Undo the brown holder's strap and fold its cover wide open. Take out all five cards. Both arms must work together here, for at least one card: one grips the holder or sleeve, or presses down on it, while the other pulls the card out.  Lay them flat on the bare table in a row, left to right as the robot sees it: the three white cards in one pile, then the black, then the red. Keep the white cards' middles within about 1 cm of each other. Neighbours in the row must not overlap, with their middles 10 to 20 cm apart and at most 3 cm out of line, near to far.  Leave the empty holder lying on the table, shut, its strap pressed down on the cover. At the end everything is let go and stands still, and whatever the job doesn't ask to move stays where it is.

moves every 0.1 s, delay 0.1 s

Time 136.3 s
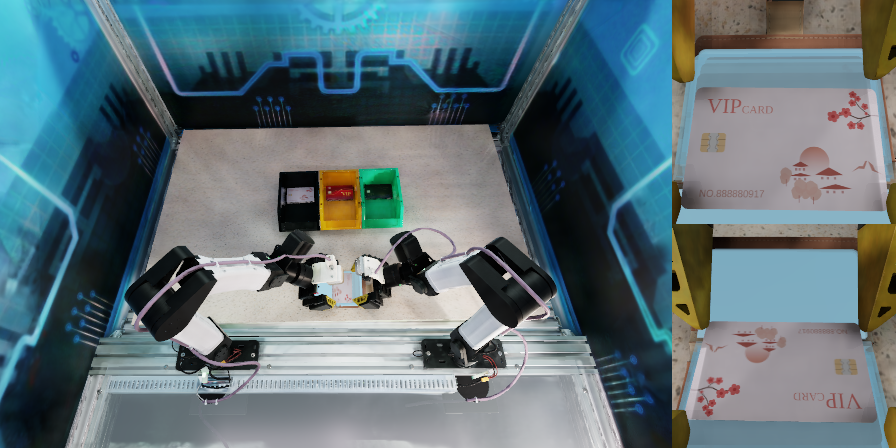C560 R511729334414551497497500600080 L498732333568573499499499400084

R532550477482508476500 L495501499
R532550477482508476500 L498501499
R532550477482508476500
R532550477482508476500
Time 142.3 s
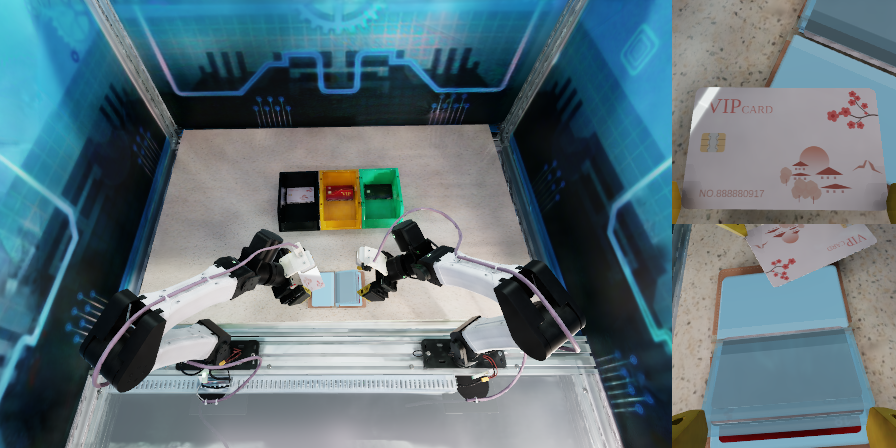C560 R516722334422562497504510599065 L478727339554580524545496411084

R504499498506497507500 L506484534509468492500
R501495501506497507500 L506484533509468492500
R500494501506497506500 L505485533509467492500
R499494500504497505500 L505486533509467492500
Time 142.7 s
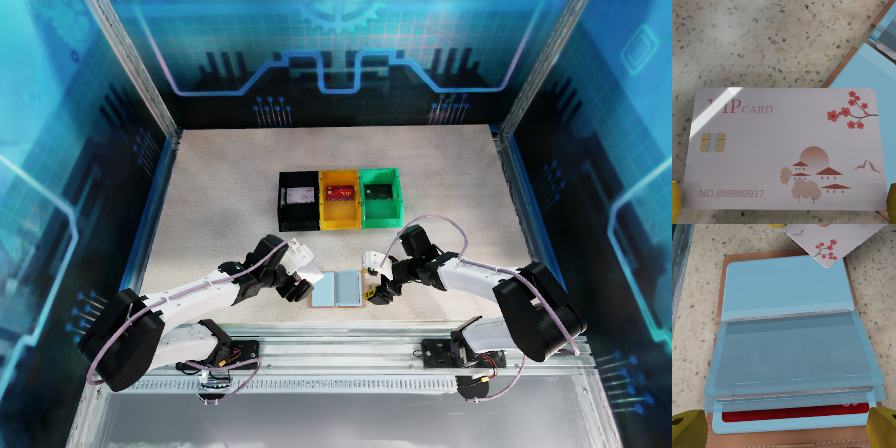C560 R518723333419559498502507600065 L477728343545581539567499426084

R499495500503498504500 L504489532509467492500
R500496499502498503500 L504490531509467492500
R500497499502499502500 L505489531510467492500
R500497499 L506488531510466492500
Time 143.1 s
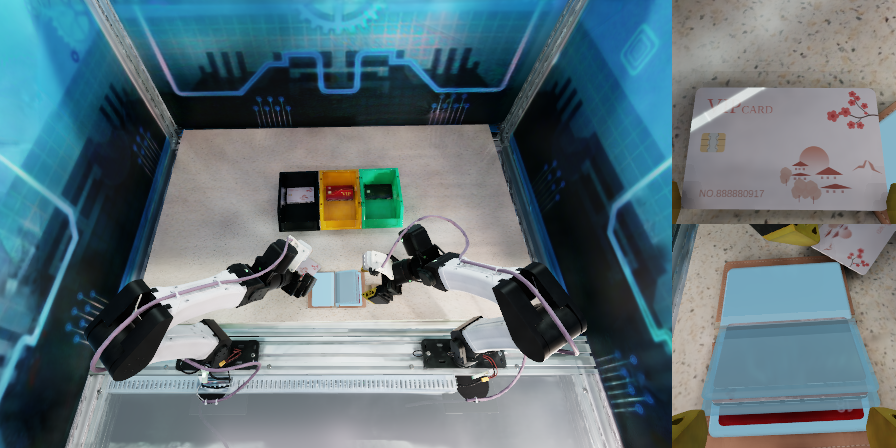C560 R517723334418558498501505600065 L475732347530582549584502446084

R500498499 L507486532511466491500
R500497499 L509484532512466490500
R500498499 L508486530512467491500
R500498499 L510485525511474491500
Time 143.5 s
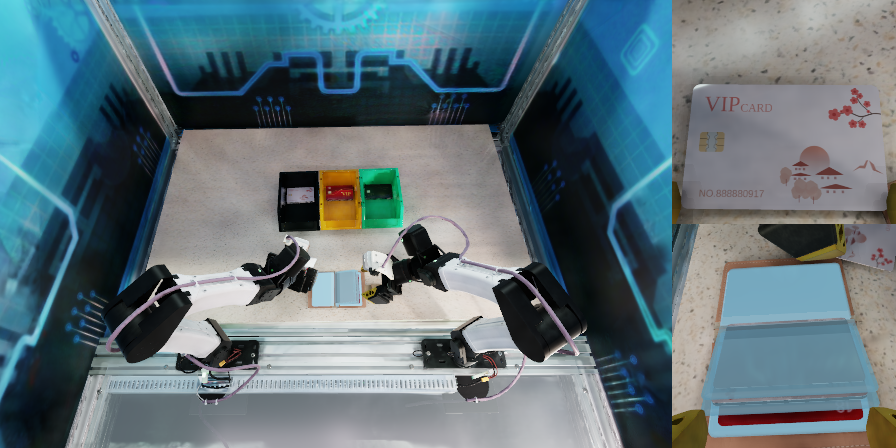C560 R517723334418557498501505600065 L474734351514581557595504470084

R500498499 L509487522510476492500
R500498499 L508490518509477493500
R500498499 L509491517509477493500
R500498499 L509494514509482494500
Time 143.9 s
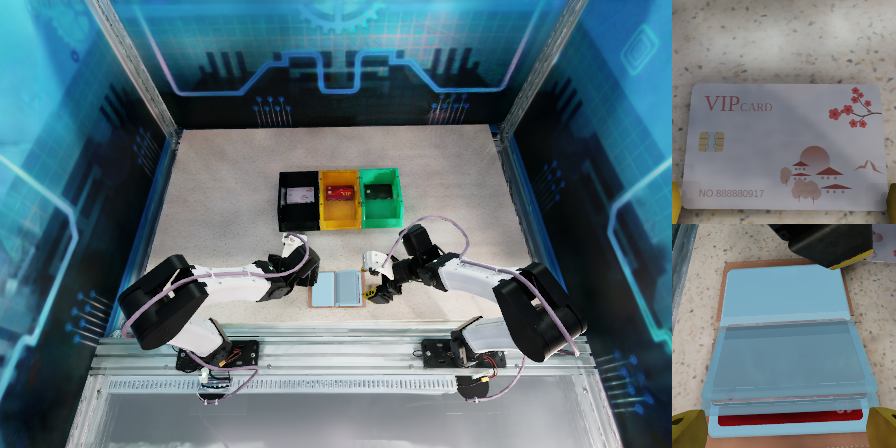C560 R517723334418557498501505600065 L474734354504579561599503489084

R500498499 L507497512508487495500
R500498499 L506497510507492496500
L506496509506494497500
L506496508505496497500
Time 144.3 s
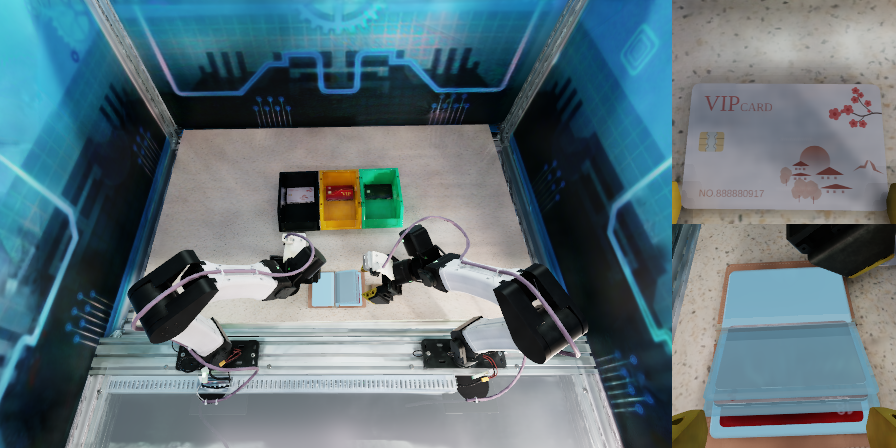C560 R517722333418557498500504600065 L474735355501577564600501496084

L506496507505496497500
L506496507505496498500
L507496507505496498500
L506496507505496498500
L506496507505497498500
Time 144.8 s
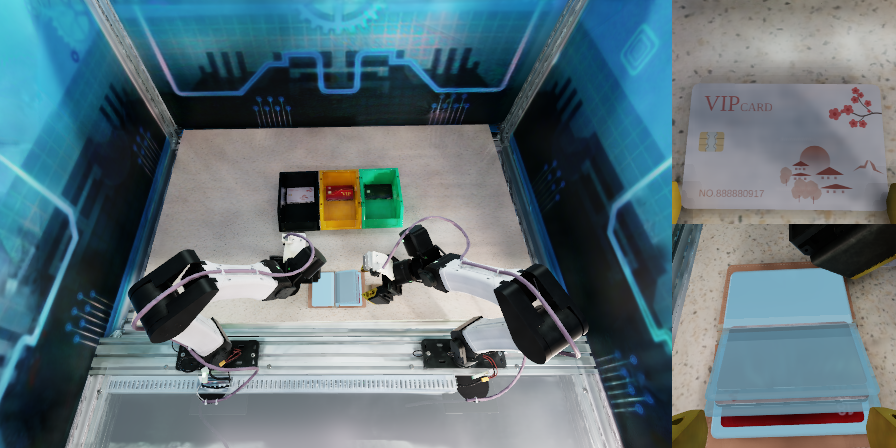C560 R517722333417556498500504600065 L474735355501577564600501497084

L506496507505497498500
L506496507505497498500
L506496507505497498500
L506496507505497498500
L507496507505497498500
L506496506504497498500
L506496505503498498500
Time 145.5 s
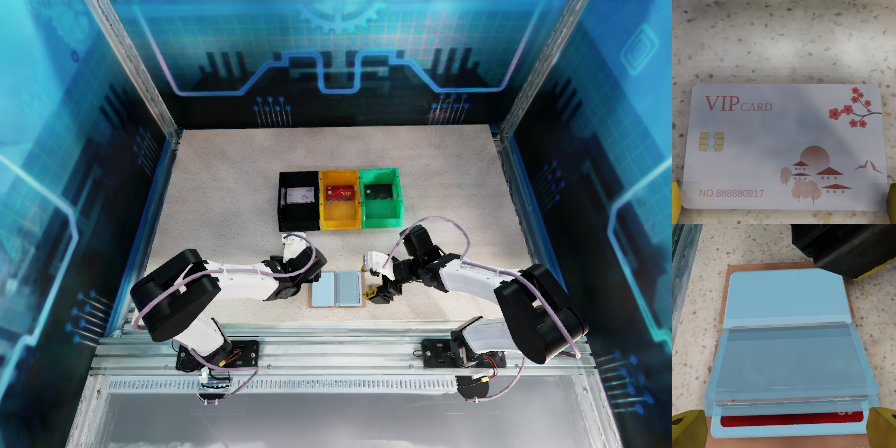C560 R517722333417556498500504600065 L475735356500576565600501499084

L506496504502499498500
L506496504
L505496504502499498514
L505496504502499498506
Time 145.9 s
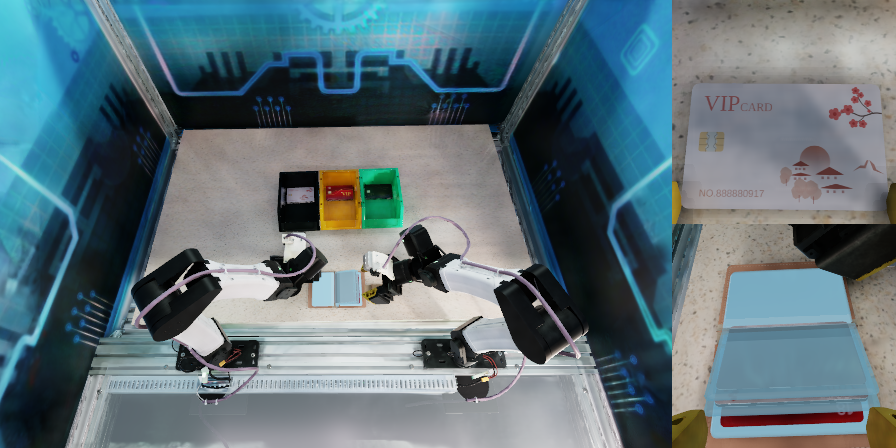C560 R517722333417556498500504600065 L474735356500575566600501499087

L506496504
L506496504
L506496504
L506496504
L505491503
L504487502
L502482501
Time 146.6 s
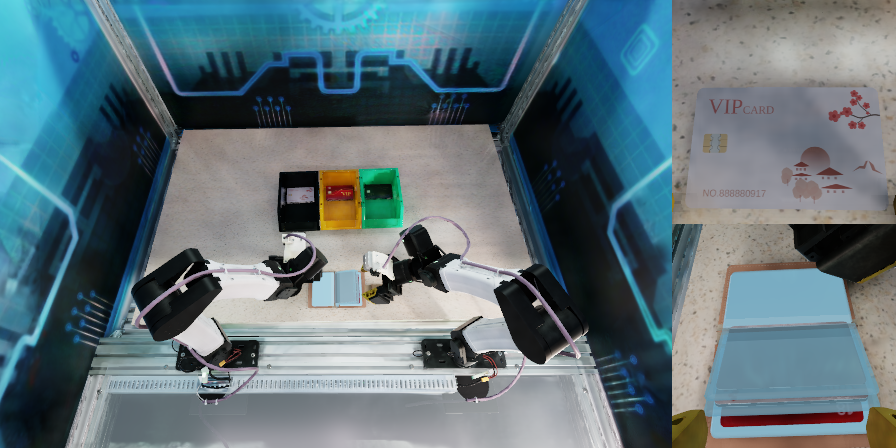C560 R517722333417556498500504600065 L474735356499576566600501499091

L502477501
L502473501502500497500
L503470502503500496500
L510469498503503496500
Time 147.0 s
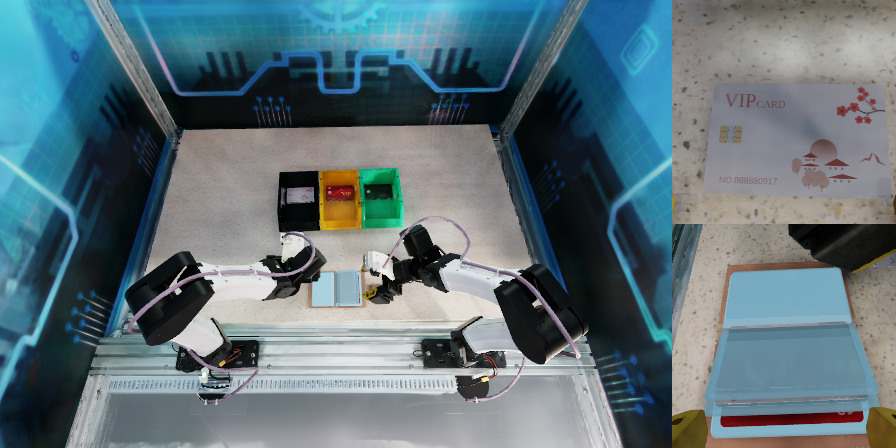C560 R517722333417556498500504600065 L473731355498576565600503499091

L516469494503507496500
L520472492503515496500
L521476491503520496500
L522481491502525496500
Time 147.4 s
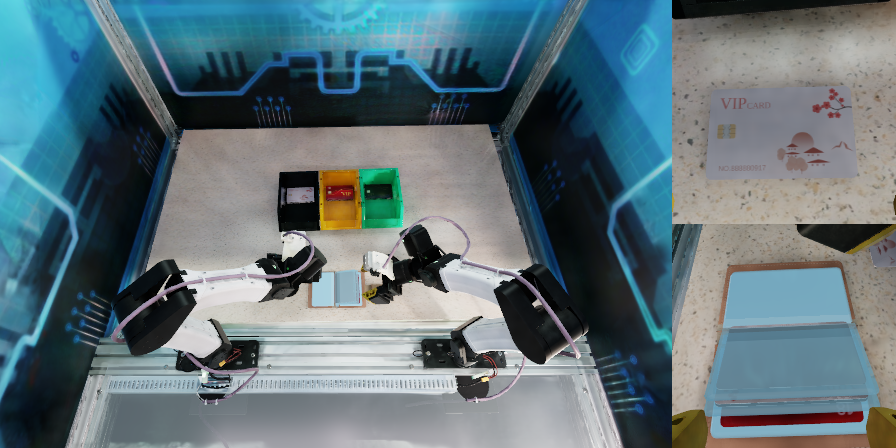C560 R517722333417556498500504600065 L476725353505575566600502491091

L522487488501528496500
L524490487501530496500
L527488488502531494500
L530486489502532493500
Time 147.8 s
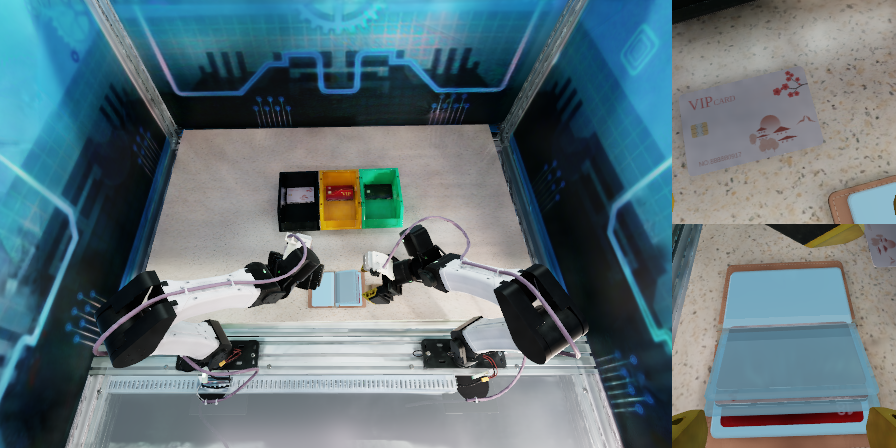C560 R517722333417556498500504600065 L479725348519577561594503466091

L530485490503532493500
L529485490503531492500
L529485489503531492500
L529485489503531491500
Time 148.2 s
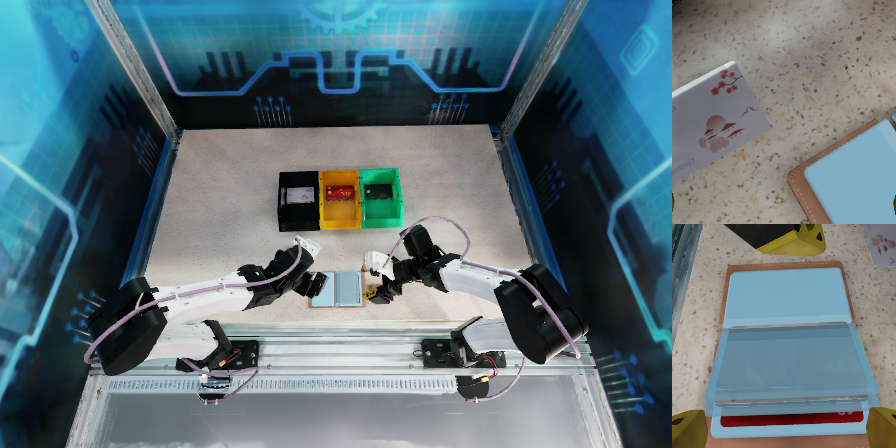C560 R517722333417556498500504600065 L484725344536579550580501440091

L530484489504532491500
L529484488504532491500
L530484487504533490500
L529484487504533490500
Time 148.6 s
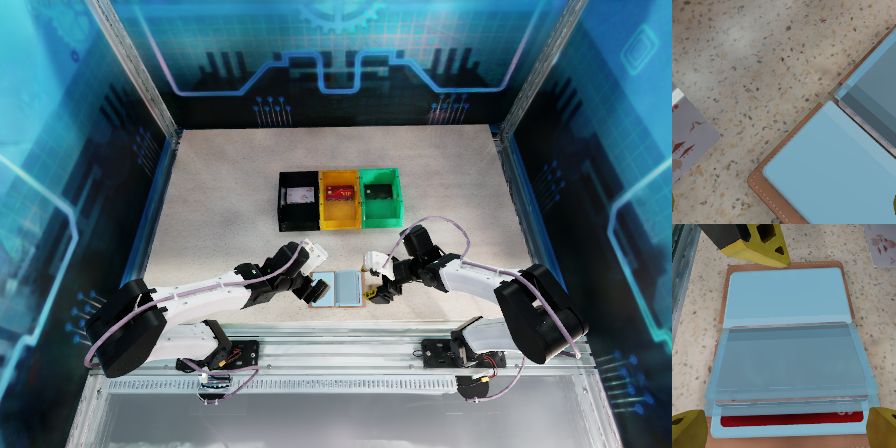C560 R517722333417556498500504600065 L487725341547579539564500423091

L529485487504533490500
L529487487503533491500
L530488487503533490500
L527483493504525489500
